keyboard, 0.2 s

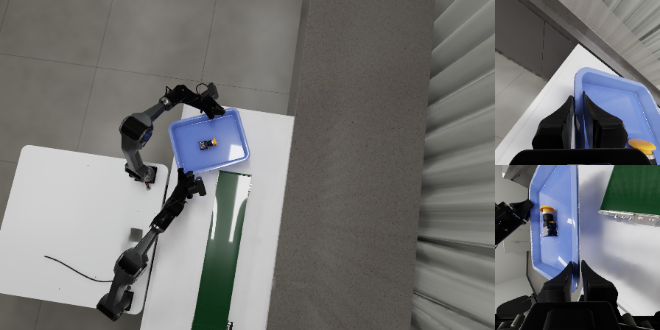R -246 1338 173, 15 72 67, 18 65 -74, 12. L -117 1352 455, 76 64 -13, 24 -46 -85, 12. Camera 1487, 0 99 16, 100 0 0

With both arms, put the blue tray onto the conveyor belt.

R> d1 r2 s1 x12 L> d1 r1 s1 x12
